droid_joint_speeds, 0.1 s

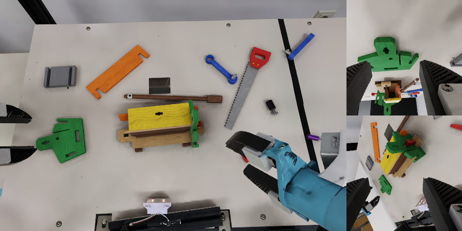R joints 13 37 -38 24 56 54, 174 -154 204, 54 48 -69, -50 -48 -72, 73. L joints 37 98 -52 -39 68 -42, 272 311 54, 20 -58 -79, 97 22 8, 64. Camera 105 -31 619, 34 -1 -94, -3 -100 0

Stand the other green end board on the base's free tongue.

[0.00, 0.00, 0.00, 0.00, 0.00, 0.00, 0.23, 0.08, 0.00, -0.02, 0.07, 0.01, -0.02, 0.34]
